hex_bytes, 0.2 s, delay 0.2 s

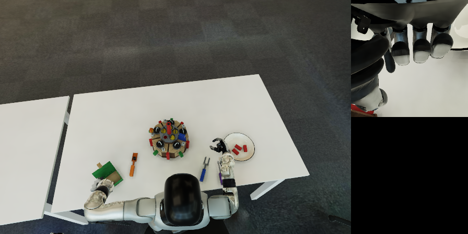R 187 1039 507, -75 53 40, -51 -9 -85, 32, tips -13 -75 136, -14 -119 135, 2 -82 86, 16 -84 82, 28 -86 76. L -390 1086 298, 27 92 27, -93 18 31, 25, tips 16 78 135, 13 116 133, 17 82 84, 30 83 78, 44 87 71. Camera 1121, -2 83 56, 100 2 0

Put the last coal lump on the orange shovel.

8008008008008008009088008008008008008008008008008008008008008008007F483286D7FD7FC8049E3800800800800800800800800800800800800800800800
